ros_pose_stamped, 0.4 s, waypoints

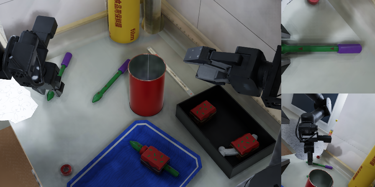R 458 -15 293, -44 85 -29, 48 -5 -88, 56. L 265 312 23, 23 25 -94, 73 -68 0, 35. Camera 90 -409 829, 35 55 -76, 85 -53 0
right_pose: {position: {x: 0.4578, y: -0.0148, z: 0.2932}, orientation: {x: -0.725, y: -0.348, z: 0.020, w: 0.595}}
right_gripper: {position: 0.0560}
left_pose: {position: {x: 0.2647, y: 0.3119, z: 0.0226}, orientation: {x: -0.903, y: -0.393, z: -0.159, w: 0.069}}
left_gripper: {position: 0.0347}

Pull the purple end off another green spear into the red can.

right_pose: {position: {x: 0.4577, y: -0.0145, z: 0.2934}, orientation: {x: -0.725, y: -0.348, z: 0.020, w: 0.594}}
right_gripper: {position: 0.0566}
left_pose: {position: {x: 0.2644, y: 0.3115, z: 0.0205}, orientation: {x: -0.904, y: -0.390, z: -0.161, w: 0.066}}
left_gripper: {position: 0.0000}
